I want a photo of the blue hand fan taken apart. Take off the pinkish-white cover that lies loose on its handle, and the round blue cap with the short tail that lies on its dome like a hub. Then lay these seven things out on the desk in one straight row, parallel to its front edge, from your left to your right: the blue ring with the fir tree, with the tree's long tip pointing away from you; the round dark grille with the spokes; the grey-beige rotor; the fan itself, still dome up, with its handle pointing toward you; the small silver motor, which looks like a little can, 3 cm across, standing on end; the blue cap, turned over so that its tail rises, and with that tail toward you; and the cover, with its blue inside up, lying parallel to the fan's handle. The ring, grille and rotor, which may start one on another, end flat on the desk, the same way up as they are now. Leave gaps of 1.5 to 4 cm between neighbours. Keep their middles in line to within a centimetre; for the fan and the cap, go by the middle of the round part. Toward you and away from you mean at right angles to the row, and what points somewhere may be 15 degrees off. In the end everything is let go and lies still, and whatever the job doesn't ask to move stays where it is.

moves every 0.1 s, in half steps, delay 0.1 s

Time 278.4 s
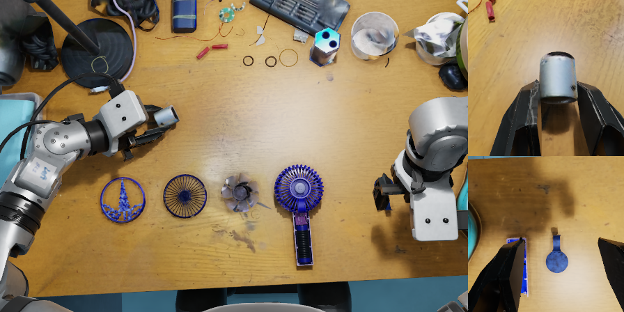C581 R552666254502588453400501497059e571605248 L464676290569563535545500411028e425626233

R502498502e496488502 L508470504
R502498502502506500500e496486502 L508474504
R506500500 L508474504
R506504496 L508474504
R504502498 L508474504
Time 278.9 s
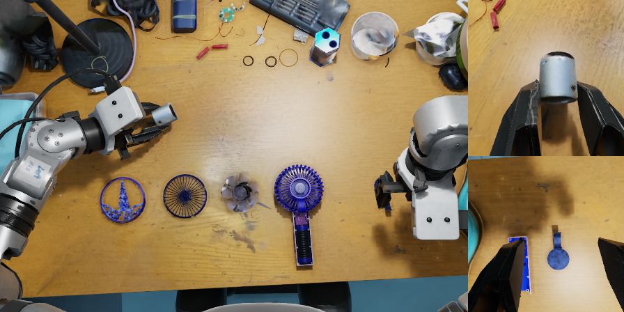C581 R552666254501589454400501499059e570604248 L464673290569563535545499411028e424624232

R502500500500504498500 L508478504
L508482504
L508486504
L506488506
L506488506
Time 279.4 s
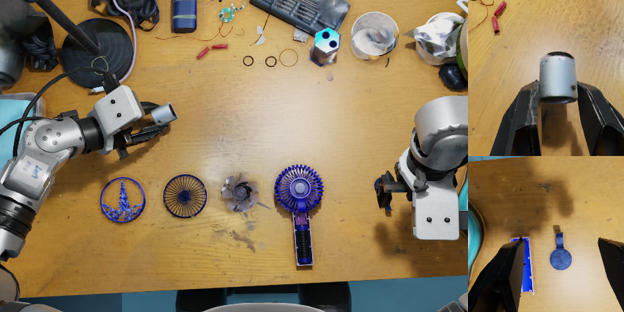C581 R552666254501589454400502501059e570603248 L465671290570563535545499411028e424623232

L506486506
L506490504
L504494502
hold
hold
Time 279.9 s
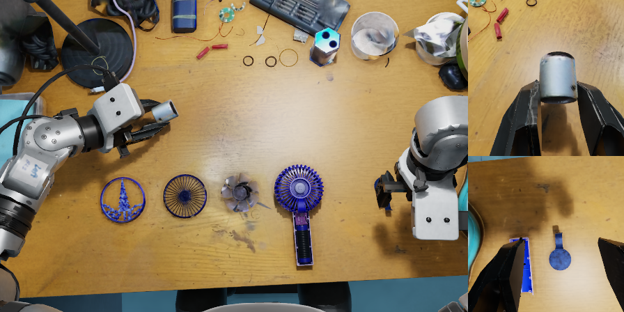C581 R552666254501589454400502501059e571603247 L465670291571562535545499411028e424622232

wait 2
R506498504502508500500 L506482498506504504500
R508496506504516498500 L512464497510508506500
R510494510506520496500 L524470491519516513500
R510492510506522496500 L533490485525522519500
R510492508506520496500 L539500484529526523500
R510494508506522498500 L541500484533526523500
